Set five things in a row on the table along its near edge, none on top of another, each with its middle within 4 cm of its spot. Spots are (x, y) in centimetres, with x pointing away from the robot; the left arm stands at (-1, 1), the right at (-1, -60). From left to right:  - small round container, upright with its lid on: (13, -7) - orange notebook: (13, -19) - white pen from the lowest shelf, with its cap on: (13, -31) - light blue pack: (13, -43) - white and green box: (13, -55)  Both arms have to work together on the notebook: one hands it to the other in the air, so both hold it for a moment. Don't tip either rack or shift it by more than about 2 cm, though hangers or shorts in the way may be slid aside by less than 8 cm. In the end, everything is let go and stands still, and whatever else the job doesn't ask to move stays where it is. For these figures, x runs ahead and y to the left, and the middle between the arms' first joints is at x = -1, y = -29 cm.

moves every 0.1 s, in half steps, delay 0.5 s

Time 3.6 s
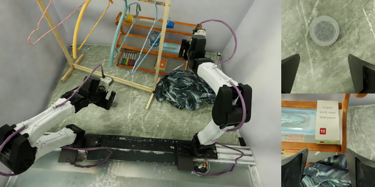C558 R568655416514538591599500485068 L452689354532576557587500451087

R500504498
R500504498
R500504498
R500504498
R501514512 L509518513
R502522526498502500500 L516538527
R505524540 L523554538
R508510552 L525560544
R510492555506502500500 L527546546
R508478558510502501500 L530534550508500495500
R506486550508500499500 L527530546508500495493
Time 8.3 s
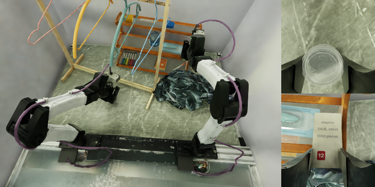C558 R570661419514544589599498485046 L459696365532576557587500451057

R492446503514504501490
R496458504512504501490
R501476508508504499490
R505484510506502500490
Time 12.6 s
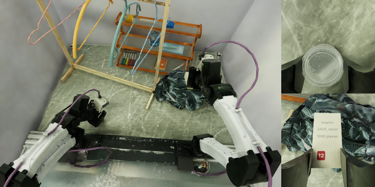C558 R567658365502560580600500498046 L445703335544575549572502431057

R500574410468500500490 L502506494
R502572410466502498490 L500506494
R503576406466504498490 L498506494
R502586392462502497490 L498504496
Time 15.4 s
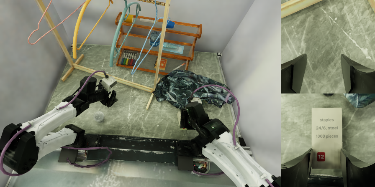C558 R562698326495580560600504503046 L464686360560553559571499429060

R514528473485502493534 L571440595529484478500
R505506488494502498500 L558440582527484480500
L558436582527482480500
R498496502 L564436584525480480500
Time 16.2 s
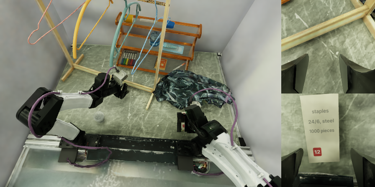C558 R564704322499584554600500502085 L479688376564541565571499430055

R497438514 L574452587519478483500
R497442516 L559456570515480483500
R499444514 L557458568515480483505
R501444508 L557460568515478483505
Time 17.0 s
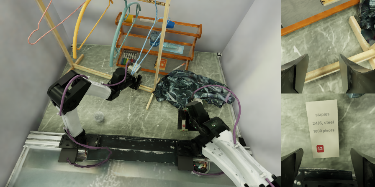C558 R564697324499584554600501500085 L498689394560532574577501437055

R500490500 L565474568513482485505
R500488504 L569488565509484487511
R498486506 L564490556509488489511
R498486506 L558486552507488489507
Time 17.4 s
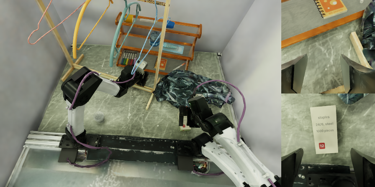C558 R564690325499584555600502500085 L506690402557528577581501441060

R498488506 L539482537505490490500
R500492504 L532482532505490492511
R500496502 L530484528503490492511
L532486528503490492508
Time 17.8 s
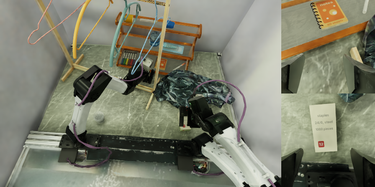C558 R564690324499584553600501501085 L515693410554525580583501444073

L530490524502492494500
L525490518502492494500
L523486518502492494500
L523484518502492494500
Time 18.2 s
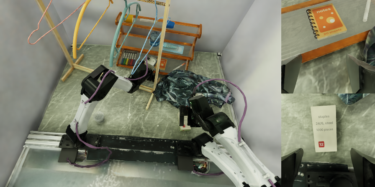C558 R564688325498584554600501502085 L521695415554523581583501445083

L525482518502492494500
L523484516502492494500
L519482513502492494500
L515480509502492494500
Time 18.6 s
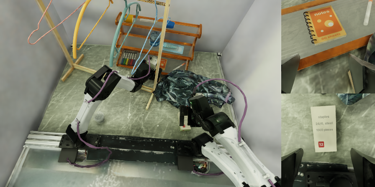C558 R564688325498584554600501503085 L524697418553523581583501445087

L511478507502492494500
L511474507504492494500
L511474509503492492500
L511478507502494494500
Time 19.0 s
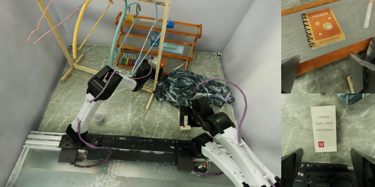C558 R564688325498584554600501503085 L526698420553523581583501445087

L506486506502496496500
L500496502
L496504500
L498504500
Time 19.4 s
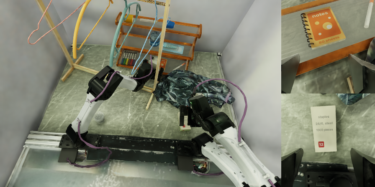C558 R564688325498584554600501503085 L527698420553522582584501446087

L498506498
L498504498
L500504498
L500504498
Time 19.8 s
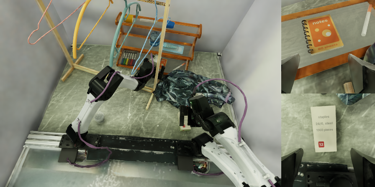C558 R564688325498584554600501503085 L528695421551520583585499448087

L498504498
L500504498
L500504498
L505510508498500498500
L507514514
L509512515
L511504517498500496500
L513494517500500494500
L513490519499500492500
L509492517502500494500
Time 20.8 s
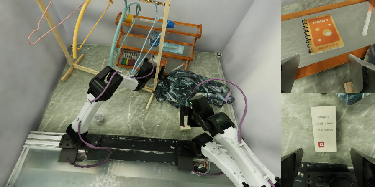C558 R564688325498584555600501503085 L528696421551520584585499448087

L507498512
L505500510
L505502510
L503502510
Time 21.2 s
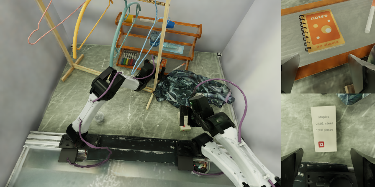C558 R564688325498584555600501503085 L529699422551522583586499448087

L503502508
L501500508
L500500506
L500502506
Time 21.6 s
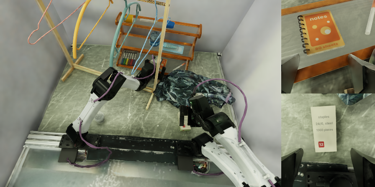C558 R564688325498584555600501503085 L530700423551522583586498448087

L500502506
L500500506
L498502504
hold
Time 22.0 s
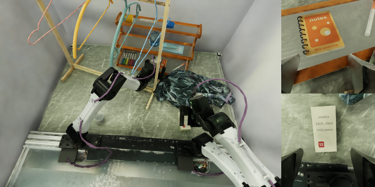C558 R564688325498584555600501503085 L530700423551520584586497448087

hold
hold
hold
hold
L504502502
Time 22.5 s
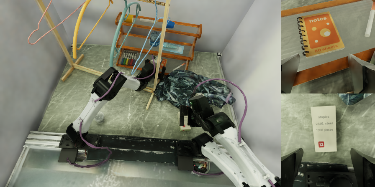C558 R564688325498584555600501503085 L531700424551520584586497448087

L508504503
L514508503
L516510503498498500500
L514508499
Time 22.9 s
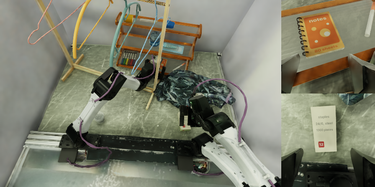C558 R564688325498584555600501503085 L531700424552520583585497448087

L510508493
L510510499496496502500
L511510507498492504500
L511510515498492506500
L509512517498492506500
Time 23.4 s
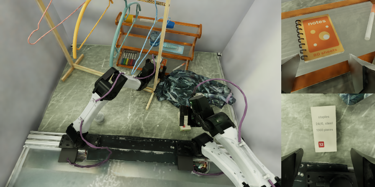C558 R564688325498584555600501503085 L532700426552519583585496448087

L507512518499492508500
L507514518499494510500
L505514510499494510500
L502514502499496508500
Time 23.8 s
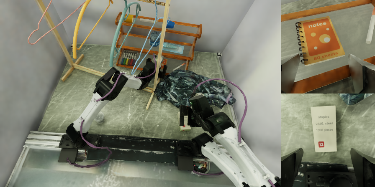C558 R564688325498584555600501503085 L533701428551518584586497449087

L498514496497496508500
L498512494499498508500
L498514494497498508478
L498514494499498508478
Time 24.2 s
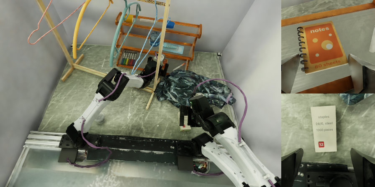C558 R564688325498584555600501503085 L535701431549518586587497451087

L498512494498498506479
L498512494498498506479
L494512496498496506479
L494512498498498506490
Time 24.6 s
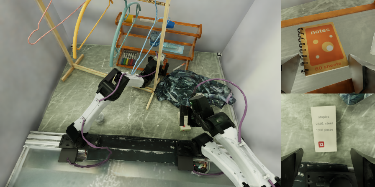C558 R564688325498584555600501502085 L536701432548518586587498451086

L494512498498498506490
L496492498496500506490
L498474496
L498454496
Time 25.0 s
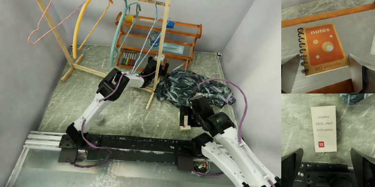C558 R564688325498584555600501502085 L536701432548518586588498452086

L498436494
L495430488
L493422482
L497422486504502494490
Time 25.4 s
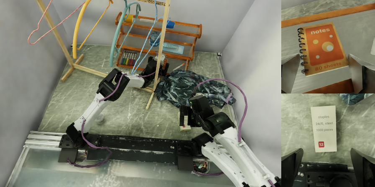C558 R564688325498584555600501502085 L536701432547518587588499453086

L501424492507502489490
L506424498509502485490
L508424499511502483490
L508424499511502483490
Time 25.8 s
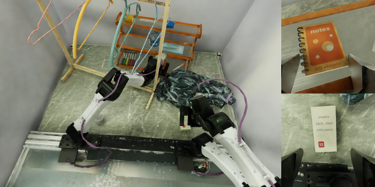C558 R564688325498584555600501502085 L534700431545524586588503453086

L508424499511502483490
L510424501511502483490
L512426505511502483490
L515434507511502485490
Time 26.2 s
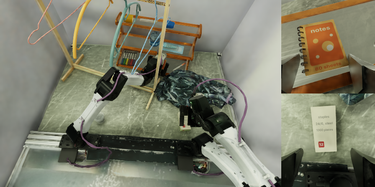C558 R564688325498584555600501502085 L533700430544528585588504453085

L512452505509502487490
L510474503505502490490
L506492504502500494490
L504502502
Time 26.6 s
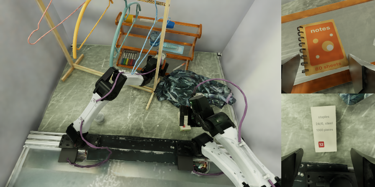C558 R564688325498584555600501502085 L532698429544527585588504453085

L504504500
L504504500
L504504502
L502504502
